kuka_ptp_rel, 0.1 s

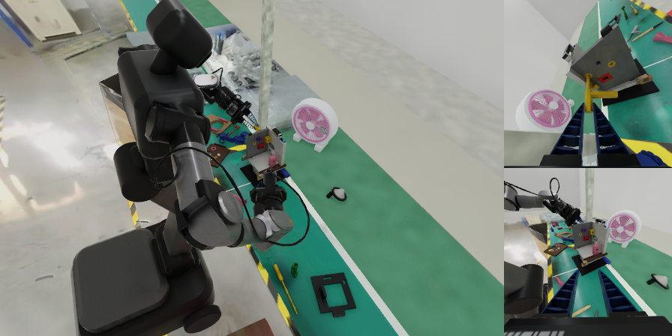R joints 21 -84 19 -104 7 -49 -45, 260 -236 196, 39 86 -33, 92 -40 3, 37. L joints -4 38 -8 -102 -81 -53 28, 383 115 164, 41 -83 -37, -75 -8 -66, 15. Camera -130 -892 1081, 31 62 -73, 90 -43 1

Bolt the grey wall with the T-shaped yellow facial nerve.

R: GRIP(37.8)
L: PTP_REL {A1 -0.12, A2 -0.14, A3 -0.34, A4 -0.28, A5 -0.46, A6 0.31, A7 -0.45}
L: GRIP(0.0)
